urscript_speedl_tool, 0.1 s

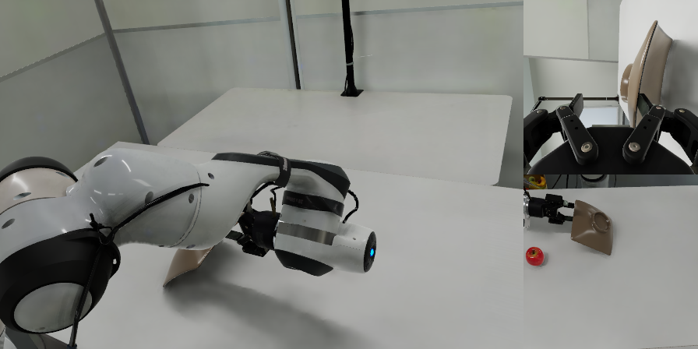R -190 572 763, -81 11 58, 11 99 -4, 77. Camera 744, -9 52 85, 98 18 0

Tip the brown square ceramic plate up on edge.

speedl(in_tool([0.002, -0.070, 0.115, -0.71, 0.01, 0.00]), a=5)
rq_move(88)
